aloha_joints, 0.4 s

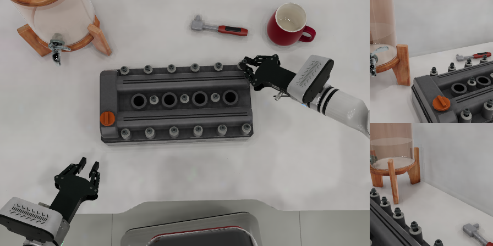R joints 15 109 -84 -57 -87 -53 89, 457 -162 110, 61 63 -48, 72 -69 1, 12. L joints 43 -86 125 122 126 8 -145, 251 204 161, 76 -34 -55, -41 -91 -1, 22. Camera 160 12 972, 20 -2 -98, -10 -99 0
[0.745, -1.495, 2.177, 2.131, 2.202, 0.136, -2.536, 0.35, 0.261, 1.909, -1.458, -0.999, -1.516, -0.917, 1.558, 0.19]

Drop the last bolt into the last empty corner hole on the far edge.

[0.745, -1.495, 2.177, 2.131, 2.202, 0.136, -2.536, 0.37, 0.272, 1.916, -1.456, -0.972, -1.515, -0.914, 1.542, 0.00]
